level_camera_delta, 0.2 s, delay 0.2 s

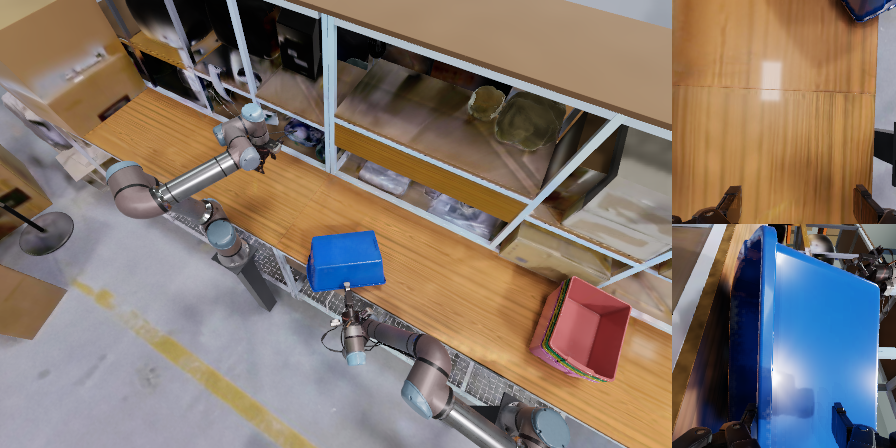R 47 1378 452, -11 -8 99, 0 -100 -8, 61. L -305 1157 934, 0 100 0, -48 0 -88, 88. Camera 1479, 0 88 48, 100 0 0

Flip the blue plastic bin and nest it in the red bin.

R499461506500500501501 L500500500
